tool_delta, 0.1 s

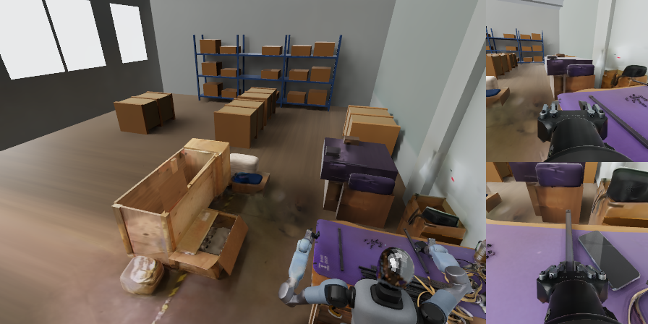R 1390 1541 1374, 15 71 69, 98 0 -21, 21. L 593 1425 1476, 52 27 81, 84 -1 -54, 53. Camera 1565, 0 47 88, 100 0 0

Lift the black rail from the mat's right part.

R531501471500502500479 L500500500500500500499
